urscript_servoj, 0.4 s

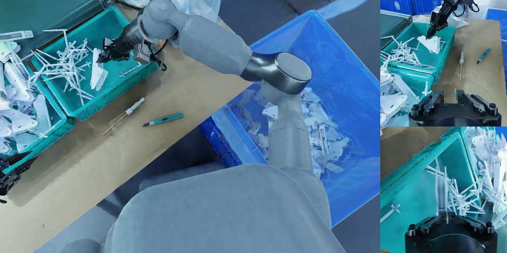R joints 11 70 -40 75 -15 29 -49, 573 172 92, 11 76 -63, 15 62 77, 2. L joints 27 50 34 -120 -84 -11 53, 290 361 181, 51 -57 -64, -75 -67 0, 22. Camera 109 -25 857, 23 -6 -97, -23 -97 0
servoj([0.1862, 1.2148, -0.6907, 1.3007, -0.2561, 0.5129, -0.8476]) # right
rq_move(248) # right
servoj([0.4662, 0.8686, 0.5979, -2.1005, -1.4683, -0.1996, 0.9210]) # left
rq_move(192) # left

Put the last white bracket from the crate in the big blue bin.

servoj([0.2350, 1.2031, -0.6623, 1.3154, -0.1799, 0.5143, -0.9054]) # right
rq_move(255) # right
rq_move(191) # left
